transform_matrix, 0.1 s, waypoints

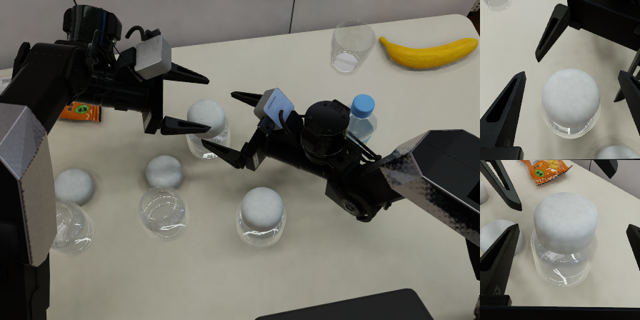R 396 19 96, 60 79 -12, 80 -60 2, 97. L 409 54 132, -7 -91 -41, -100 9 -3, 84. Camera 38 52 664, 44 -7 -89, -16 -99 0
right matrix: 0.058 0.796 0.603 0.396 0.112 -0.605 0.788 0.019 0.992 0.022 -0.124 0.096; gripper: 0.097
left matrix: -0.066 -0.996 -0.066 0.409 -0.406 0.087 -0.910 0.054 0.911 -0.033 -0.410 0.132; gripper: 0.084

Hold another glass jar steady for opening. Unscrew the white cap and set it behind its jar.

right matrix: 0.028 0.824 0.566 0.407 0.056 -0.566 0.822 0.040 0.998 0.009 -0.062 0.048
left matrix: -0.050 -0.993 -0.111 0.410 -0.411 0.122 -0.904 0.050 0.910 0.001 -0.414 0.094
